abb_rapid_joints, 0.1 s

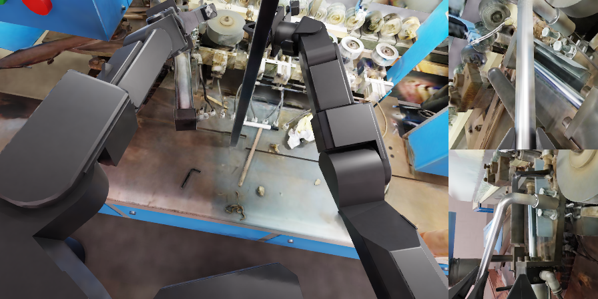R joints -75 6 13 -30 -84 -17 53, 769 -114 351, 66 70 -28, -4 -34 -94, 0. L joints 95 -7 -97 35 43 -17 -31, 779 73 361, 86 -13 -50, -51 -36 -78, 14. Camera 230 88 766, 42 -16 -89, -18 -98 9
T_ROB_R: MoveAbsJ [-75.3,6.3,12.7,-30.4,-83.5,-16.7,52.9], vmax, fine, tool0;
T_ROB_R: g_MoveTo 0.0;
T_ROB_L: MoveAbsJ [95.0,-6.9,-97.0,34.9,42.9,-17.1,-30.8], vmax, fine, tool0;
T_ROB_L: g_MoveTo 13.5;

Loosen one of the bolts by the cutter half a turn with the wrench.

T_ROB_L: MoveAbsJ [95.2,-6.4,-97.3,32.7,42.4,-19.4,-29.0], vmax, fine, tool0;
T_ROB_L: g_MoveTo 0.0;
